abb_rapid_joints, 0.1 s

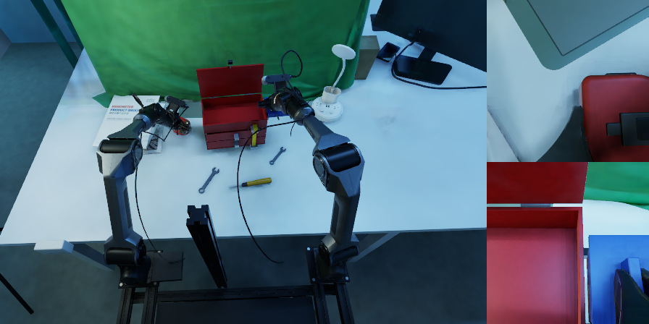R joints 19 112 -93 -13 34 18, 526 -153 176, 67 8 -74, 12 -99 0, 8. L joints -6 129 -98 -23 34 43, 548 216 30, 46 -26 -85, -49 -87 -1, 66. Camera -199 -25 914, 54 -1 -84, -2 -100 0
T_ROB_R: MoveAbsJ [18.9,112.3,-93.4,-12.6,33.7,18.3], vmax, fine, tool0;
T_ROB_R: g_MoveTo 7.9;
T_ROB_L: MoveAbsJ [-6.2,129.3,-98.0,-22.7,34.4,43.4], vmax, fine, tool0;
T_ROB_L: g_MoveTo 65.7;

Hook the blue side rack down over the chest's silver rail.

T_ROB_R: MoveAbsJ [19.2,112.2,-92.2,-12.8,32.5,18.7], vmax, fine, tool0;
T_ROB_R: g_MoveTo 0.0;
T_ROB_L: g_MoveTo 25.0;
